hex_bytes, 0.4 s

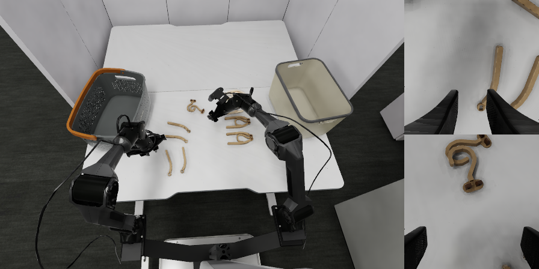R 67 910 629, -43 84 33, 67 5 74, 90. L -215 867 393, 7 99 10, 90 -11 43, 28. Camera 993, 0 88 48, 100 0 0

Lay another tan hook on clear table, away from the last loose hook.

8EB7E68F87F08FD9C917E78B66986988474B637B82
